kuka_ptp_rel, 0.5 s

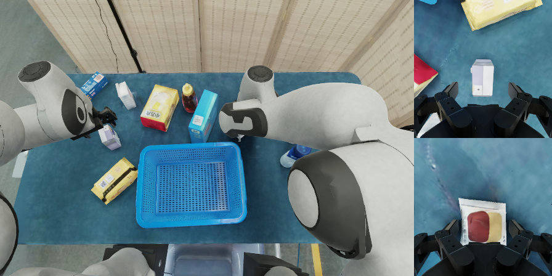R joints 11 33 5 -118 -5 151 17, 566 -96 16, -1 0 -100, -69 -72 0, 85. L joints -3 6 23 -143 -4 148 125, 442 415 117, 0 0 -100, -55 84 0, 85. Camera 170 6 843, 36 4 -93, 11 -99 0

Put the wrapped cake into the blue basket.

R: PTP_REL {A1 -0.24, A2 -0.20, A3 0.25, A4 0.16, A5 0.22, A6 -0.55, A7 0.04}
R: GRIP(73.0)
